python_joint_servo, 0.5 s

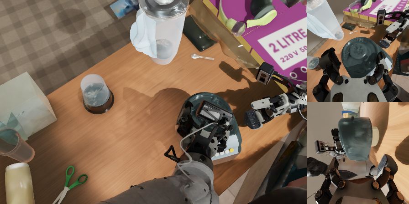R joints -16 2 -4 -87 81 -26 75, 342 -336 102, 27 95 -16, -5 -15 -99, 119. L joints 138 96 -149 -111 -52 40 26, 377 -211 175, 62 -69 -37, -78 -61 -17, 110. Camera 205 45 847, 37 -21 -90, -50 -87 0
right.servo_j([-0.283, 0.033, -0.065, -1.517, 1.410, -0.447, 1.308])
right.gripper.move(0.119)
left.servo_j([2.409, 1.675, -2.593, -1.945, -0.904, 0.698, 0.449])
left.gripper.move(0.110)

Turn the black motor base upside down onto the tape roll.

right.gripper.move(0.120)
left.servo_j([2.375, 1.427, -2.574, -2.034, -0.910, 0.383, 0.319])
left.gripper.move(0.119)
